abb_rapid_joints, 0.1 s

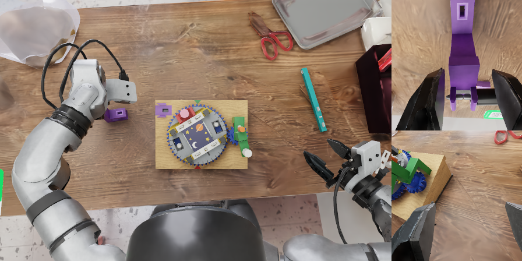R joints -35 -105 110 -14 102 -56 35, 199 -268 142, 76 46 -45, 39 -89 -25, 65. L joints -85 54 -84 25 4 36 -79, 335 236 97, -2 22 -98, -99 -11 0, 45. Camera 106 9 737, 24 -1 -97, -5 -100 0
T_ROB_R: MoveAbsJ [-34.7,-105.4,110.1,-14.5,101.5,-55.6,34.7], vmax, fine, tool0;
T_ROB_R: g_MoveTo 65.1;
T_ROB_L: MoveAbsJ [-84.7,53.9,-84.4,25.1,4.3,35.7,-78.5], vmax, fine, tool0;
T_ROB_L: g_MoveTo 44.7;

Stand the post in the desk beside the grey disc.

T_ROB_R: g_MoveTo 66.5;
T_ROB_L: MoveAbsJ [-86.1,52.9,-87.6,28.2,-0.8,34.4,-75.9], vmax, fine, tool0;
T_ROB_L: g_MoveTo 45.8;
